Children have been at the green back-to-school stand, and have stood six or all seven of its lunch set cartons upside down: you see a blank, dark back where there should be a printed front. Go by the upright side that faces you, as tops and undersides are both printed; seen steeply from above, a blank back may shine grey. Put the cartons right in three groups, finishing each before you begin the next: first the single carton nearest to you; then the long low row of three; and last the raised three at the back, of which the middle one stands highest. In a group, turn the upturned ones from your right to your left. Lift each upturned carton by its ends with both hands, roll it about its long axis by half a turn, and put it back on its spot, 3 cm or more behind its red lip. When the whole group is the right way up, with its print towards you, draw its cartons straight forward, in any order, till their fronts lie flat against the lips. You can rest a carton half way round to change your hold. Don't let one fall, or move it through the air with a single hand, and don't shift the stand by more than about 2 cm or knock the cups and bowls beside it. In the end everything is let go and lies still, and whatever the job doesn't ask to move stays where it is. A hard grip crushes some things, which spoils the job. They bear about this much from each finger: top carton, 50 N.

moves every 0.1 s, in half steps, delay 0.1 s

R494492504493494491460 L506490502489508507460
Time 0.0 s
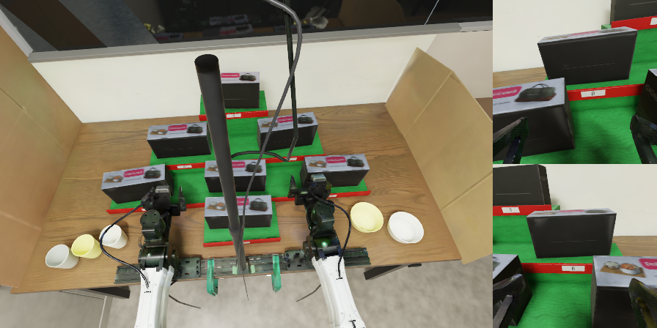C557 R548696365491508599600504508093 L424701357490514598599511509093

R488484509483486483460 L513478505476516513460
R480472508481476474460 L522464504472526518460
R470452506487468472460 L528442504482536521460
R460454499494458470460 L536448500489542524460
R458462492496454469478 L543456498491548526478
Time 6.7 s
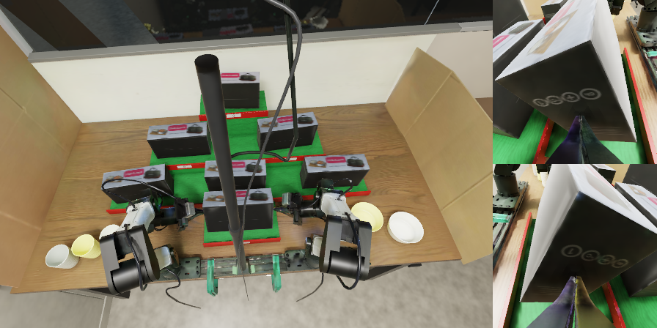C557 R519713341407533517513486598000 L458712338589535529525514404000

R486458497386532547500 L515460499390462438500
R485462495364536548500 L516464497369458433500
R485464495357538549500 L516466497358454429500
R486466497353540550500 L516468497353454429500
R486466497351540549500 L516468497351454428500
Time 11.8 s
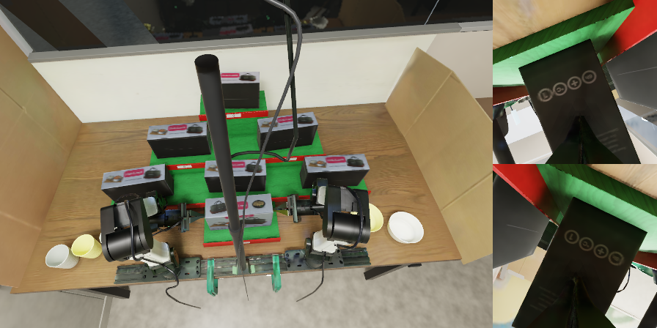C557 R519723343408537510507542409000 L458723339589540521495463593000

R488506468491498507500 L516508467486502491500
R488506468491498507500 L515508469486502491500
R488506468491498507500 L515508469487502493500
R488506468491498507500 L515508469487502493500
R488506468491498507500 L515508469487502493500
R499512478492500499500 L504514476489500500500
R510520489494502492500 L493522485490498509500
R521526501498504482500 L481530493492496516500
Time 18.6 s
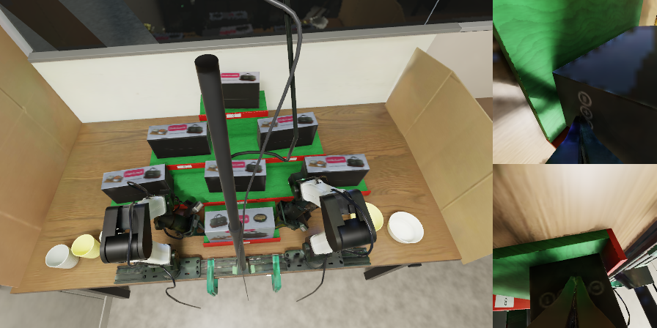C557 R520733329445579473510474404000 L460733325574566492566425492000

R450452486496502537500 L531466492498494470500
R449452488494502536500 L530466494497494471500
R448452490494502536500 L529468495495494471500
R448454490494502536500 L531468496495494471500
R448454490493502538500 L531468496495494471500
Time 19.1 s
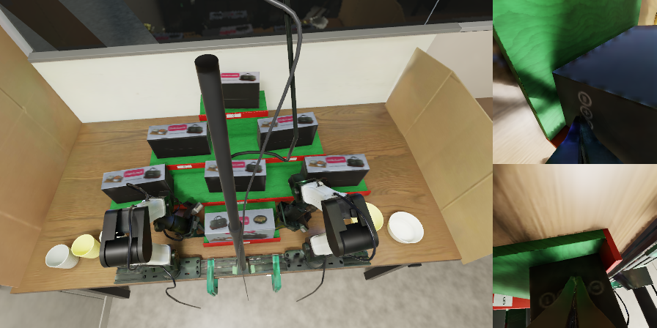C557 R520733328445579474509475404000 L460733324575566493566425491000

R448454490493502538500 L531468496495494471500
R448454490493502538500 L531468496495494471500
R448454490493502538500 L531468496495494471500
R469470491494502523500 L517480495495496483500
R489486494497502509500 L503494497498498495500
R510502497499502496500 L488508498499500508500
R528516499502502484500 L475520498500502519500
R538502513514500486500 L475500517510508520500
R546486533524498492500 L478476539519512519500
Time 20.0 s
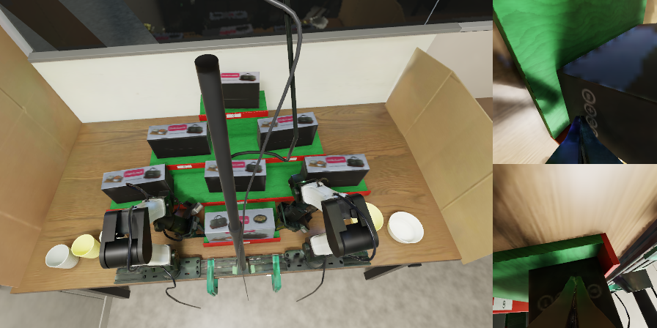C557 R522734328447581474508474404000 L458734324572569492569428489000

R555472543536494496500 L481452565528514516500
R560464551541490498500 L482442581535516516500
R564458559546488497500 L490442577537520515500
R565456561547486498500 L497442575537522515500
R567456557546484495500 L508444575537524515500
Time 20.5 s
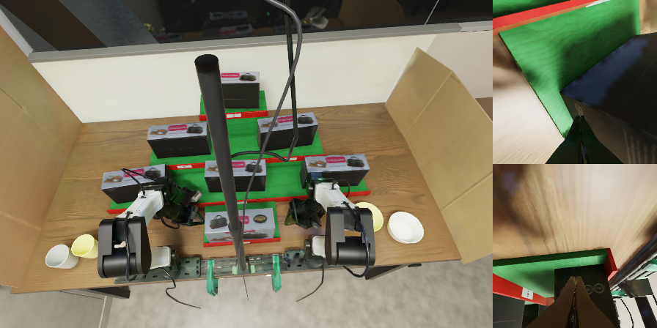C557 R534730334448585490504491401000 L456724336564577500573440468000

R568456554547482493500 L516446576535524516500
R567454556547482493500 L530450570533524516500
R567454556546482495500 L540452567531524515500
R568454554544480494500 L550458562531524513500
R569454552542480494500 L555462560530522511500
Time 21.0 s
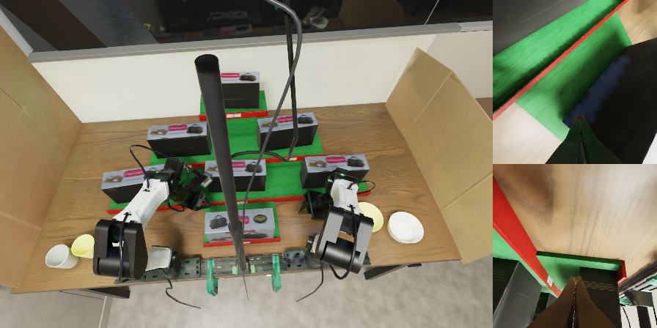C557 R547724342450586508507514401000 L464714348558581507567457440000

R567454549542480494500 L560464553528518510500
R567452549545480493500 L563466550526516509500
R566452549545480493500 L568468547527514507500
R565452550545480493500 L568470547527514507500
R567452551542480494500 L571472544527512507500
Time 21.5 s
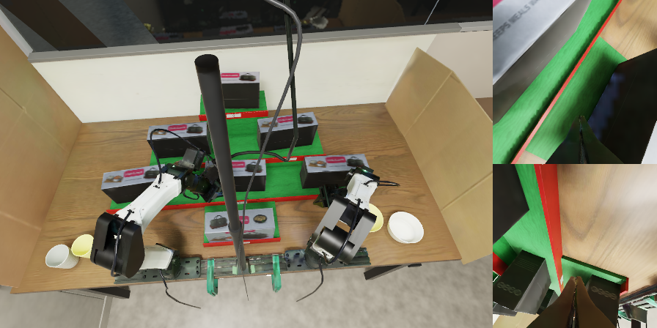C557 R561718349451584524514534407000 L479707355557581514555475421000

R567450549542480494500 L573472545530510506500
R567450549545480493500 L574474543530510506500
R567450549546480491500 L574474543530508506500
R567450549546482491500 L575478546530508504500
R569448550546482491500 L577478546532508505500
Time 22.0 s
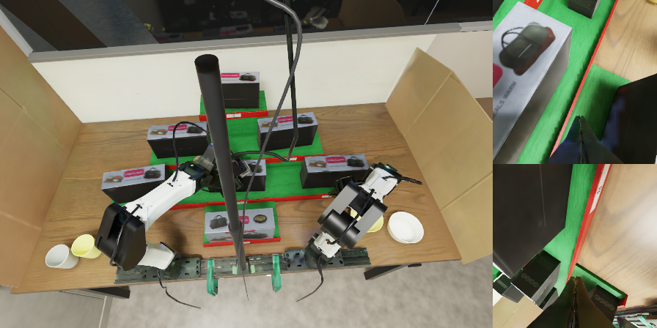C557 R573713355451580536522551417000 L494703359559578523545492411000

R569448550546482491500 L578482544530508504500
R569448550548482491500 L580484545532508505500
R569450550548484491500 L579486547533508503500
R571450551548484491500 L579490547535508504500
R571452551548484489500 L579494547535508504500
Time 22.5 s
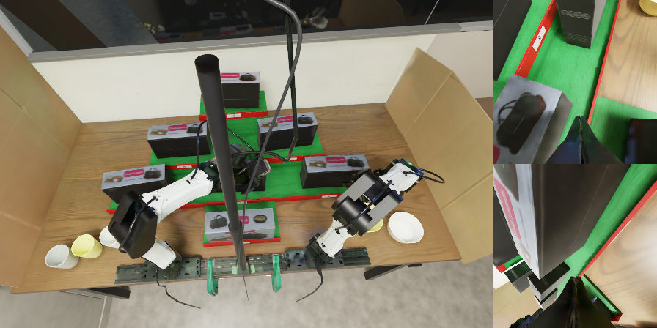C557 R588707363449570550530569434000 L512701365562571533535513407000

R573452551550486490500 L581496546534506506500
R573454551550486490500 L581498548532506505500
R572456553550488490500 L582500550532506505500
R572460553553488489500 L580502549535506504500
R572462553553488489500 L580506549535504504500
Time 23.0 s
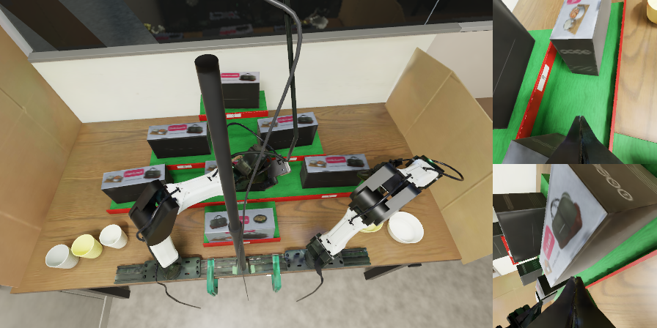C557 R602704371447558562536581455000 L529701371566562542528532409000

R552466539541492491500 L554506538524502504500
R548472538539494491500 L549506536521500505500
R546474537537494492500 L550500539522500504500
R550480539537494492500 L556498539523500502500
R537482528528496493500 L539504529516500503500
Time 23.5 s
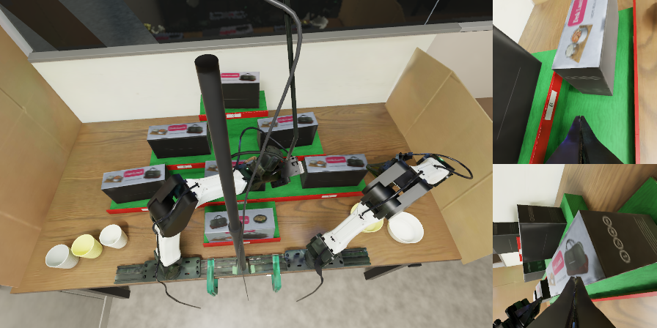C557 R609703378445548568540587471000 L539702375567557547524544413000

R529482525526498492500 L532502528516498503500
R527482525525498494500 L532498530515498501500
R527488525523498495500 L534496529515498499500
R526490522521500495500 L529500525513498500500
R522488521519500494500 L527502525512498502500
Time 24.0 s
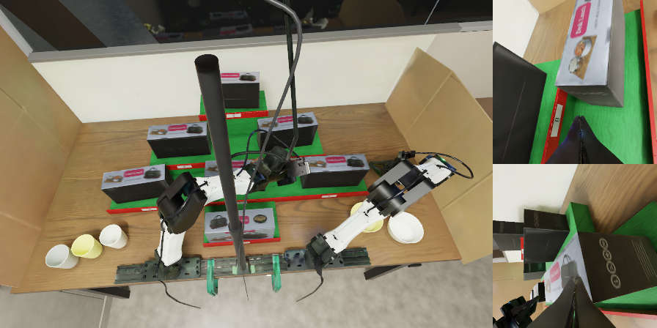C557 R613705381443541571541589481000 L545703378568553551522551417000

R522484521519500494500 L527500525510498501500
R524488523519498494500 L527500525511496500500
R524490523518498496500 L528500523511496500500
R519488519544482460500 L521500520540520525500
R512482513568466427500 L515502518571544552500
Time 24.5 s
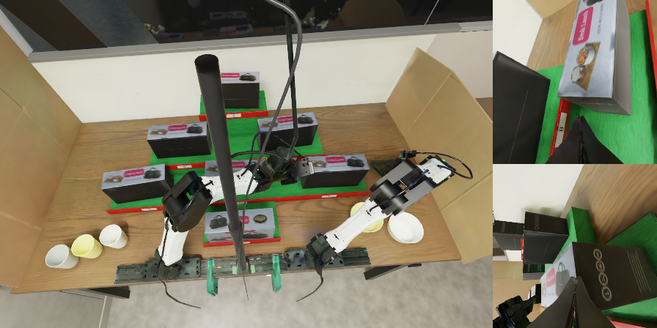C557 R615707383443538573545589489000 L548703380568551553519558421000

R511478512587454397500 L513500517596562572500
R511480510596446383500 L514500515607572582500
R511480510601444377500 L512502515611576588500
R511482510604442373500 L512502515614578591500
R511482510579458407500 L512502515583556565500
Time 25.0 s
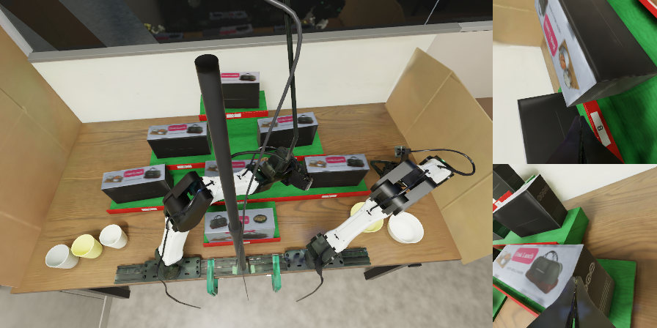C557 R616706384443537573582535546000 L548703380568550553457586473000

R511482510552476442500 L512504513552534539500
R511482510530488470500 L512504513527516520500
R511484510518496485500 L512504513514506509500
R511484510513498492500 L512504513507500505500
R511484510510500495500 L512504513
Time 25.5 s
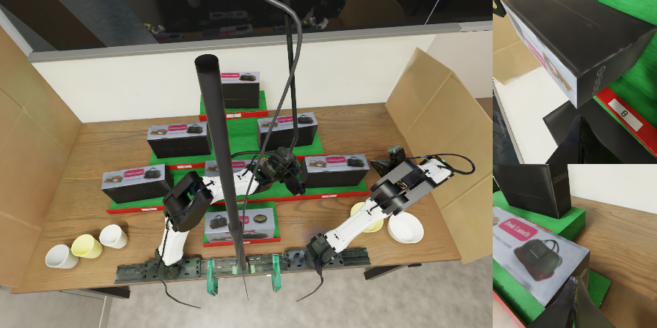C557 R616706384443536574580505559000 L548703381568550553441580500000

R508486507507500498500 L507504509
R503492503 L504502506
R502496501 L502498505
hold
hold
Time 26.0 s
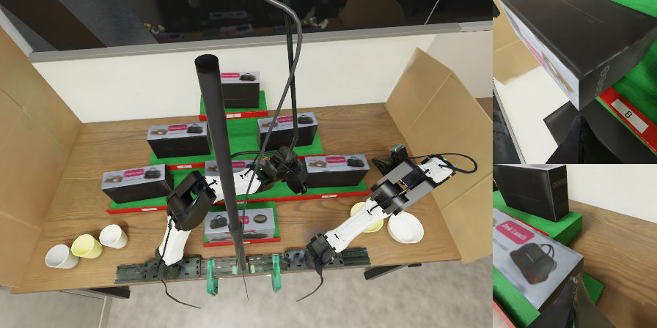C557 R617704385443534575580502560000 L549703382567550555440580501000

hold
hold
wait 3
R499524497499502502500 L499532497497500501500
R497546497499504504500 L496562499497498503500
R492562493497504508500 L493586495494496506500
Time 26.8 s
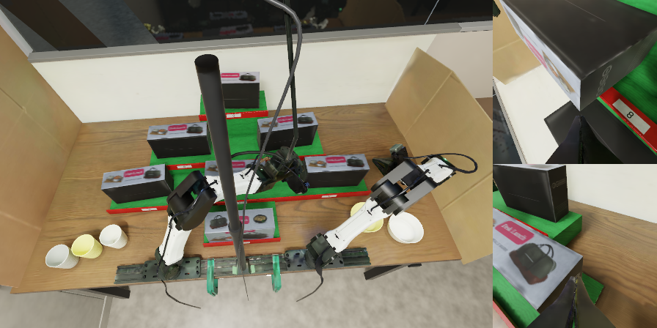C557 R618705386444534575580500560000 L550703383568549555441581501000

R485576488493504513500 L487610493490494509500
R488584487494504511500 L485620495492494510500
R488586487495506509500 L484622497492494510500
R488562487495504509500 L482594496492494510500
R485550488494504511500 L483578494493496508500
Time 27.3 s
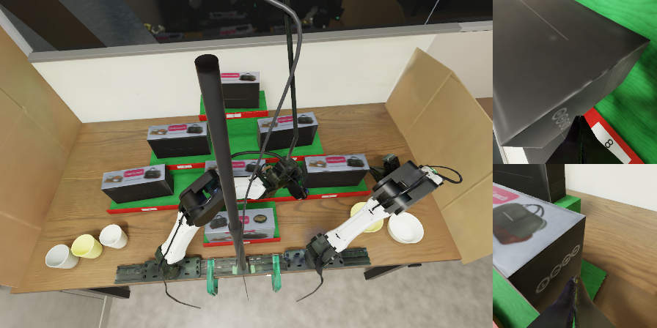C557 R618720385445534576581500558000 L551722384565552556439579498000

R488548492497504508500 L485564495494496504500
R479538493495502507500 L496540488496502501500
R470524494492498510500 L503520480496506499500
R466510499493496508500 L511494474498510495500
R465506503492492504500 L518480472498514493500
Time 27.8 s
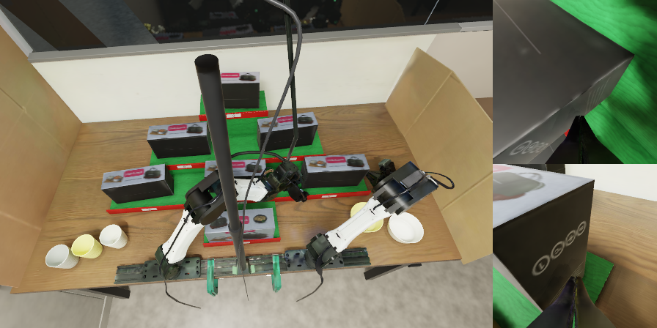C557 R617725385446534577582500558000 L552725384565550557440580499000

R468506501492494504500 L516482474496512492500
R471506498494494504500 L515482476498512493500
R478506496495496502500 L515482476498512493500
R480506495495496502500 L515482476498512493500
R482506496 L512482477498512493500
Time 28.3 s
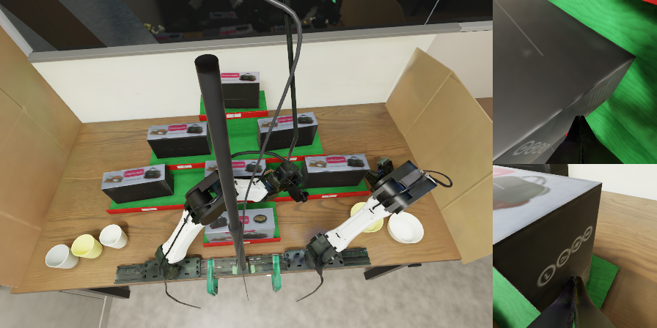C557 R615725385444534576581502559000 L553725384566550556440580499000

R482506496 L512484477498510493500
R478506501497496503500 L528470469500514489500
R473504503498496506500 L540458463502518488500
R476492507502498505500 L543438468503518484500
R481480510505498504500 L545416474507518479500
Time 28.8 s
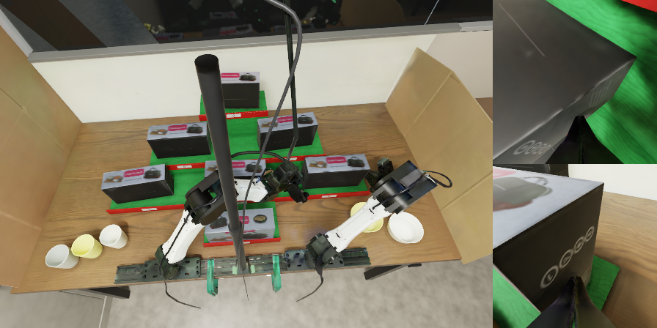C557 R615725385444533576581502559000 L553725383567549555441581500000

R483460505501498503500 L544390477508518477500
R487440502500500500500 L541364480507520475500
R489442502 L541366480509520475500
R477414486494502504500 L535334485502530469500
R475428487493502508500 L532346492504526470500
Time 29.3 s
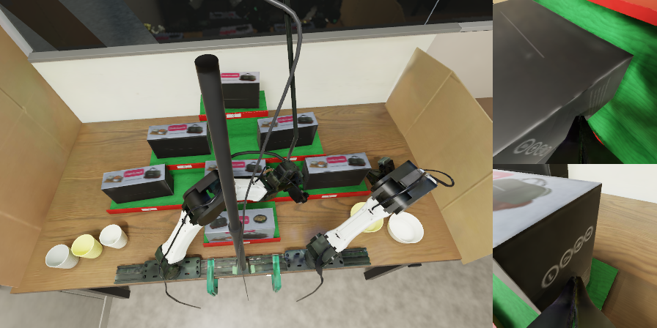C557 R614720384444534576582505558000 L553722381569552549440580499000

R479444493 L535352497509522469500
R471434481491504507500 L527330501506526466500
R469446480490502509500 L528344499506524470500
R474450489494502504500 L531346502511520468500
R481466500 L538356501515516469500
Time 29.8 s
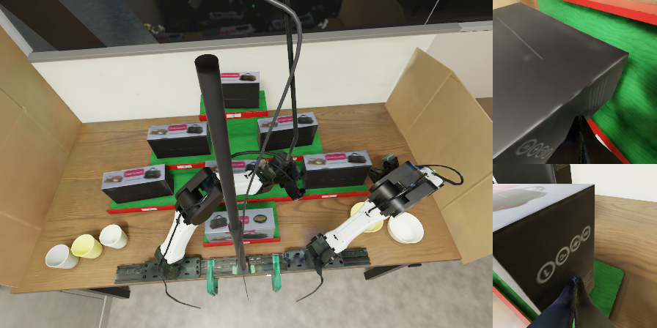C557 R613712380446536576583509555000 L551715381575552541444583498000

R470454483490502509500 L529350491507528468500
R468456482492500510500 L529356491506526470500
R472458490496500505500 L532354492511522470500
R478470501 L537360490514518471500
R467452484493502508500 L531350483506530470500
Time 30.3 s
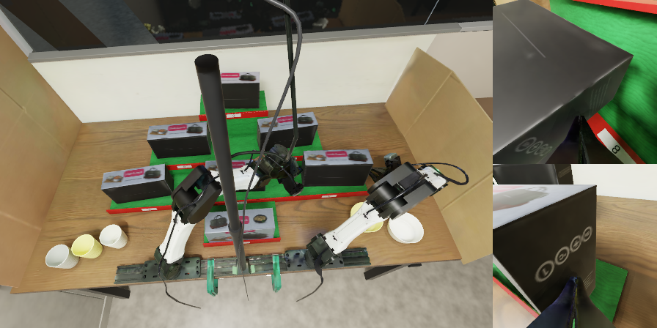C557 R611709378446537575583514553000 L550712382578552535445584497000

R467454484493500508500 L531354483506530470500
R472456490 L533352486511526468500
R477472500 L536362481515522469500
R468464489494500504500 L535362472508530471500
R461452480490502509500 L533360467502536471500
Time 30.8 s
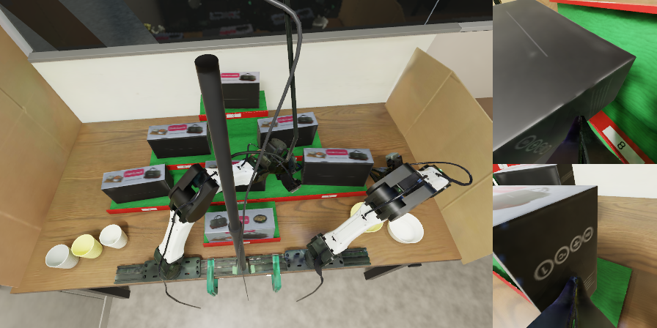C557 R610706375446538575584518551000 L549709382580553528447584494000

R462452482491502507500 L533360471504534470500
R468462493496498505500 L538364471511528468500
R465468492495498509500 L538370465508530471500
R467474492495498509500 L537376462509530474500
R463468491493498508500 L543380456506534472500
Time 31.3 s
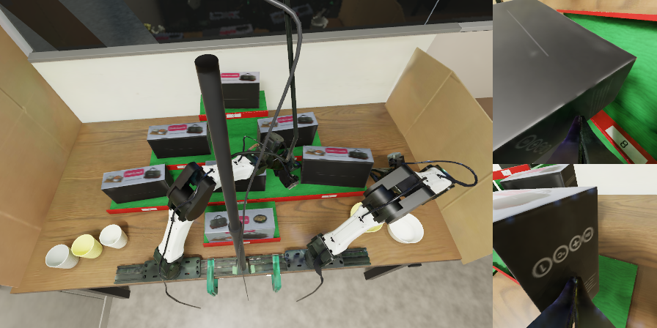C557 R608701372446539575584524548000 L548705383583552520449585492000

R457464489493498508500 L545388450504538472500
R455462488493498508500 L546396446501538473500
R454466492495496509500 L549402445501538473500
R454470492494496511500 L552410442500540475500
R455474497495496509500 L553416440500538475500
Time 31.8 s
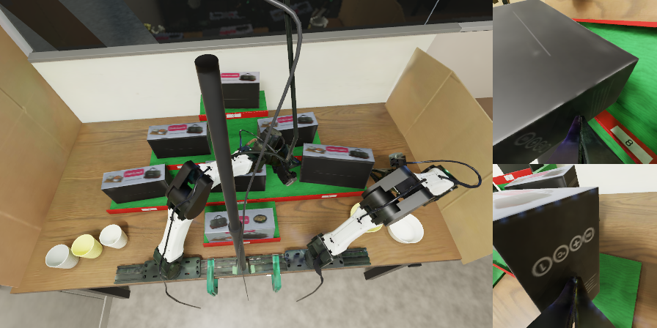C557 R607698370447540575585527546000 L547702383585551514450586491000

R462478499495494507500 L550418441504534476500
R466482505496494505500 L548422441506532477500
R468484506498494506500 L546422442506530477500
R468484506471512539500 L546422442466510475500
R468484506444530574500 L546422442427490472500
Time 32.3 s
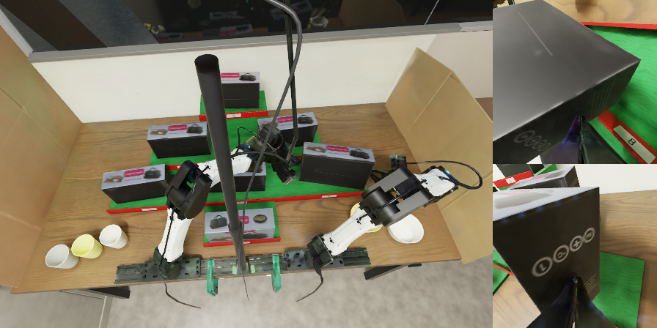C557 R606698369447540575584532543000 L547701383586550512451586488000

R468484506424546602500 L548422443394472471500
R469482508414556618500 L548422441375464469500
R469478510409560625500 L548422441367460468500
R469478510408562629500 L551420440365458469500
R471478511405564630500 L551420440363458469500
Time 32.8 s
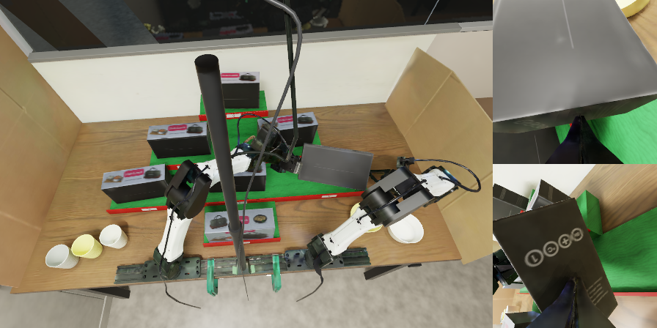C557 R606698368446542573550586487000 L546701383585550513479556420000

R470476513405564630500 L554420438361456468500
R470476513405564630500 L554420438361456468500
R470476513407564631500 L554422438361456468500
R472476513407564631500 L554422438361456466500
R472476513407564631500 L554422436361458466500
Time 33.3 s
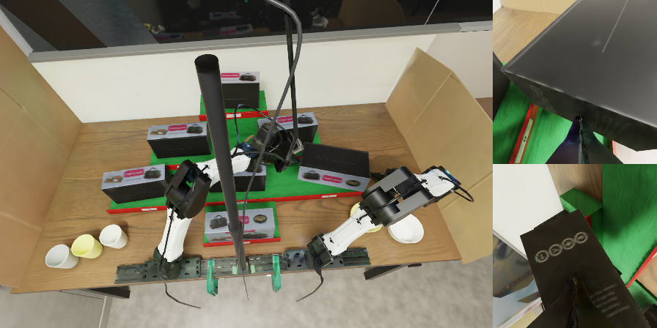C557 R605698368446542573467569435000 L546700383585551513528477407000

R472476513407564631500 L554424436361458468500
R472476513405564630500 L553426434361458468500
R472476513405564630500 L552426436361458468500
R474476514405566630500 L552428436362458470500
R474478514433546595500 L552428438402478472500
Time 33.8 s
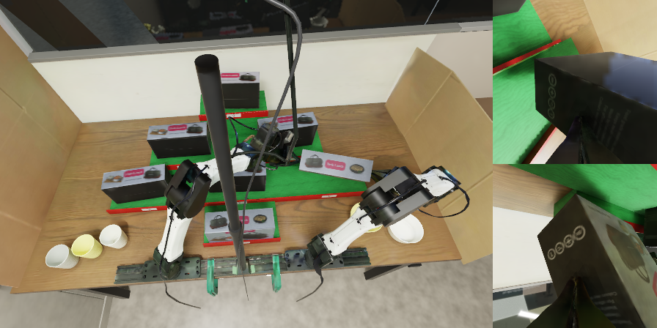C557 R605697368445541573419493442000 L547699384585551513552421466000

R474478514460526560500 L552428438441498475500
R474478514482510532500 L552430438472514477500
R474478514493502519500 L552430438488520479500
R474478514497500514500 L552430438497524478500
R474478514499498510500 L551430440499526478500
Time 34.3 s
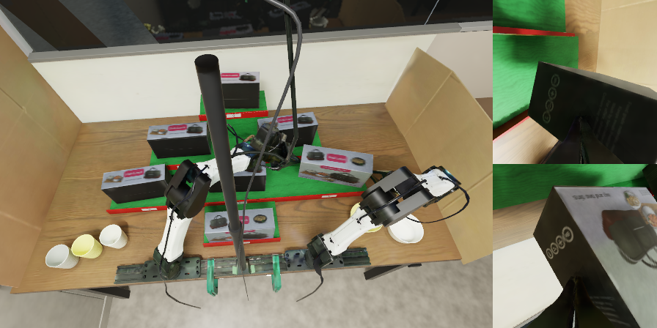C557 R605697368445541573418457462000 L547699383586550512550414504000

R474478514499498510500 L552430438501526479500
R472478513501496509500 L552430438503528480500
R472478513501496509500 L552430438503528480500
R488478528503496503500 L544426458508516484500
R502478543507494498500 L538420477511504487500
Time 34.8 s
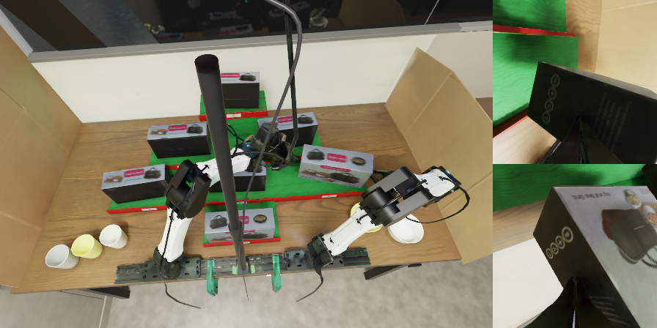C557 R606697368445541573418456463000 L547699383586550512550414506000

R506480566505490498500 L549422481509494493500
R507486583499488502500 L556424486508484496500
R497496588494488506500 L565438485506480496500
R485502586490488511500 L572456483502480494500
R475518576492486510500 L567480483501484496500
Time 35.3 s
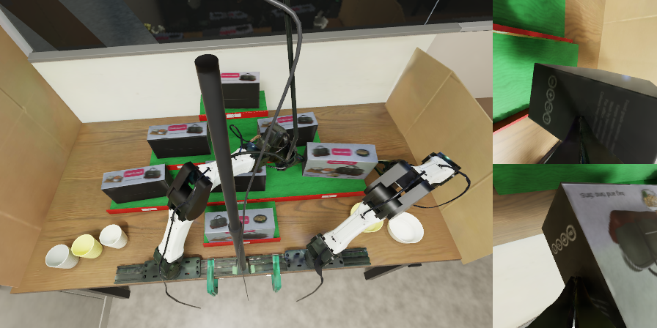C557 R611698381444546569418462458000 L551697384581555523553416513000

R471530570497484508500 L567498483505488498500
R459540557499484510500 L564520476505496498500
R451542548500484513500 L564528469505502498500
R446548540499486515500 L559530470508504496500
R442556537501486515500 L557538469508506494500
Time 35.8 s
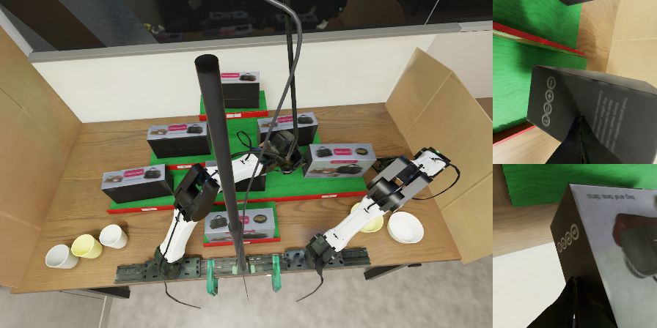C557 R614710388442549565418464455000 L554704386574558533556419518000

R441550528498488516500 L547548470503506497500
R440540519495488520500 L535560468499508502500
R443524518498490516500 L531562466497508503500
R446506521501492515500 L532542463497510501500
R448502520503492516500 L532534464496510501500
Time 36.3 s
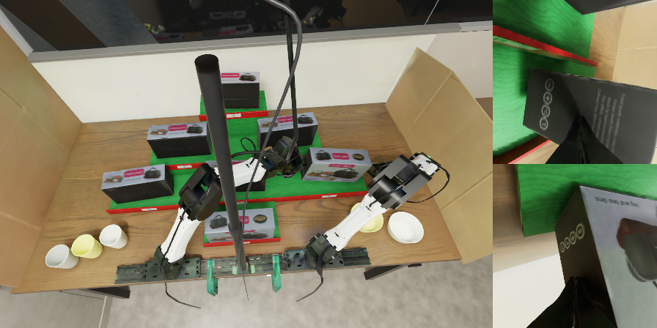C557 R614721389442553562419465454000 L554713388571560538558420519000

R451502519502492518500 L531526466498510499500
R451504519502494518500 L530526468499510497500
R452508517502494518500 L528528468498510499500
R452512515501494515500 L528530469498510499500
R455514514499492515500 L528530469498510499500
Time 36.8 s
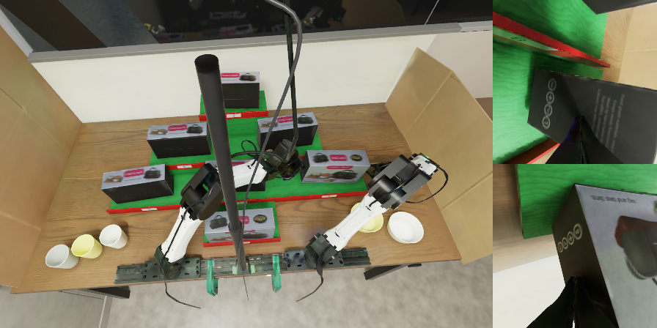C557 R614722389442552563419465454000 L553716388569562538559422520000

R457518513497492514500 L527528471496510499500
R458522511496492511500 L527524471499508497500
R461522509496492511500 L529514472499510496500
R461520509496492511500 L530506475499510496500
R461520508496492511500 L530504475499510496500
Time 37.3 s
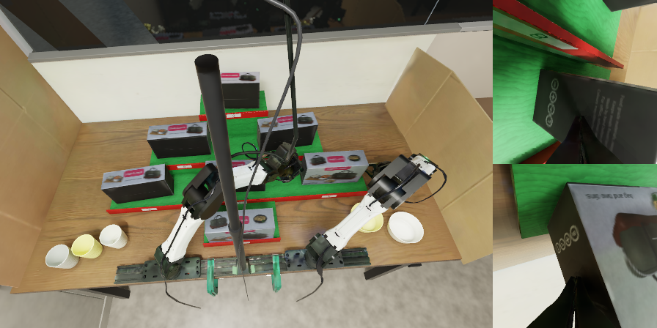C557 R614722390441551563419464453000 L553720387568563538560423521000

R461520508494492511500 L530502475499510496500
R461520509496492511500 L530504475499510496500
R461520509496492511500 L530504475499510496500
R461520508494492511500 L530502475499510496500
R461520509494492511500 L530504475499510496500
R481514506498496506500 L509516493499500502500
R501508504500500500500 L488528511498492506500
R507506505501500498500 L479532518497490508500
R525500502503502492500 L460544535498482512500
R544494501507506487500 L439556553498474518500
R549492498507506486500 L431560556497472520500
R545464499509504482500 L445532555502476518500
